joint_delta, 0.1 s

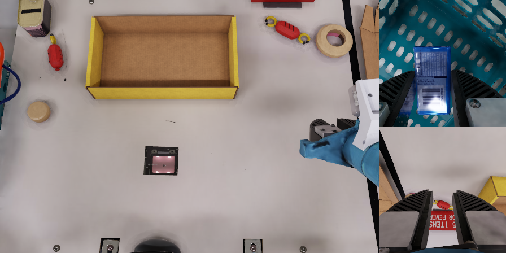R joints 3 61 -43 1 44 -1, 275 -266 289, 54 4 -84, -7 100 0, 26. L joints 25 124 -76 4 34 -14, 389 490 77, 18 14 -97, 60 -80 -1, 39. Camera 122 -29 834, 27 1 -96, 0 -100 -1

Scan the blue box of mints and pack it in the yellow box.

R500500500500500500501 L497413467493610509461
